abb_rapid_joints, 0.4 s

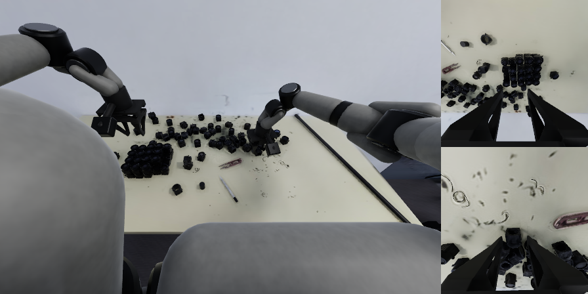R joints -54 25 -50 -71 -54 -71 -64, 512 -98 30, -1 0 -100, -23 97 0, 44. L joints -60 74 -44 -94 -16 -82 -78, 422 319 204, 0 0 -100, 0 100 0, 44. Torso joints 520. Base. Camera 64 62 510, 69 0 -72, 0 -100 0
T_ROB_R: MoveAbsJ [-53.8,25.0,-50.5,-70.9,-54.2,-71.4,-64.5], vmax, fine, tool0;
T_ROB_R: g_MoveTo 44.0;
T_ROB_L: MoveAbsJ [-59.7,74.0,-43.8,-94.1,-16.5,-82.0,-78.0], vmax, fine, tool0;
T_ROB_L: g_MoveTo 43.5;
Set_torso [520.0];
Set_base [0.0,0.0,0.0];

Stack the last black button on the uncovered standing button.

T_ROB_R: MoveAbsJ [-53.2,24.5,-50.0,-70.5,-56.2,-71.3,-63.7], vmax, fine, tool0;
T_ROB_R: g_MoveTo 43.4;
T_ROB_L: g_MoveTo 44.5;
